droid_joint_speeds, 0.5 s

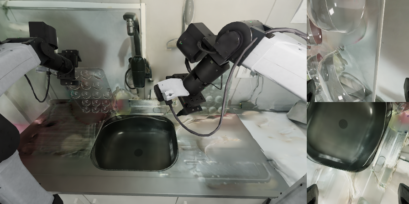R joints 40 94 112 -78 -6 -78, 276 -46 438, 31 39 -86, 79 39 47, 85. L joints 11 98 104 -43 7 -84, 481 367 456, 80 2 -60, 60 1 80, 97. Camera -60 17 693, 80 1 -60, 2 -100 1

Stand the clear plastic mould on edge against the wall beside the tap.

[0.00, 0.00, 0.00, 0.00, 0.00, 0.00, 0.13, -0.04, 0.37, 0.35, 0.20, -0.03, -0.05, 0.00]
